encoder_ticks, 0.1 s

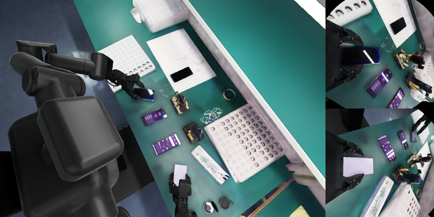R joints 75 -81 -24 -128 -39 15 8, 248 -263 27, 31 47 -82, 83 -56 -1, 70. L joints 52 56 16 -132 33 38 -11, 267 295 25, 46 -34 -82, -60 -80 0, 78. Camera 204 -114 926, 15 27 -95, 89 -46 1
2900,1129,1780,593,1600,2216,2138,70,2645,2687,2228,543,2429,2478,1920,78

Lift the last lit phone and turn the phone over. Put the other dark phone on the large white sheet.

2902,1141,1768,586,1603,2224,2144,55,2648,2687,2235,537,2432,2480,1918,63
